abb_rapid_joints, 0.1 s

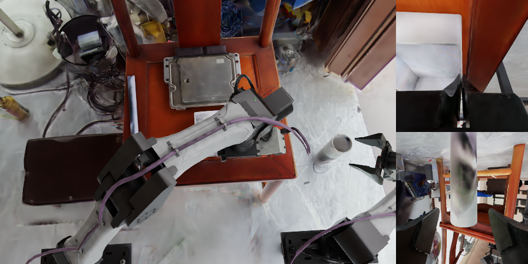R joints -59 192 138 -70 -39 42, 278 -508 183, 32 70 -63, -91 42 0, 87. L joints -58 132 109 -70 -2 32, 237 -47 459, 0 6 -100, -100 0 0, 2. Camera 13 3 1274, 32 0 -95, -7 -100 -2
T_ROB_R: MoveAbsJ [-59.4,192.4,137.6,-70.3,-39.3,42.1], vmax, fine, tool0;
T_ROB_R: g_MoveTo 87.0;
T_ROB_L: MoveAbsJ [-57.5,132.3,109.1,-69.9,-2.1,32.2], vmax, fine, tool0;
T_ROB_L: g_MoveTo 1.7;

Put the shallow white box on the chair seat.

T_ROB_R: MoveAbsJ [-58.6,192.0,135.3,-67.2,-39.7,42.9], vmax, fine, tool0;
T_ROB_L: MoveAbsJ [-57.6,131.9,108.6,-69.5,-2.3,32.2], vmax, fine, tool0;
T_ROB_L: g_MoveTo 30.5;
